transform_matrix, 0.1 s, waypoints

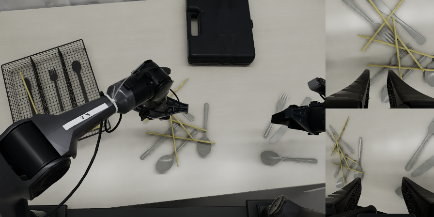R 234 -331 145, 24 49 -84, -5 -85 -52, 59. L 272 -1 108, 4 -2 -100, -12 -99 1, 25. Camera -2 0 849, 37 -3 -93, -3 -100 2
right matrix: 0.969 -0.049 0.244 0.234 -0.167 -0.854 0.493 -0.331 0.184 -0.518 -0.835 0.145; gripper: 0.059
left matrix: 0.992 -0.122 0.036 0.272 -0.121 -0.992 -0.018 -0.001 0.038 0.014 -0.999 0.108; gripper: 0.025

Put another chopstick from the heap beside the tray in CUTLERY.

right matrix: 0.967 -0.051 0.249 0.235 -0.171 -0.855 0.489 -0.331 0.188 -0.516 -0.836 0.146; gripper: 0.060
left matrix: 0.999 0.004 0.037 0.266 0.005 -0.999 -0.039 -0.026 0.037 0.039 -0.999 0.113; gripper: 0.026
